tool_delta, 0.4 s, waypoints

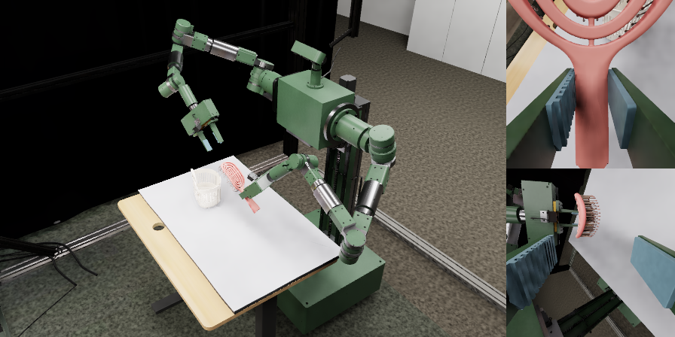R -149 957 1568, 48 67 -56, -64 71 30, 65. L -29 1096 1435, -60 73 33, 55 9 83, 24. Camera 1291, 0 56 83, 100 0 0

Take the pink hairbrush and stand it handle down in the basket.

R500482502508507512501 L536489507492514523476
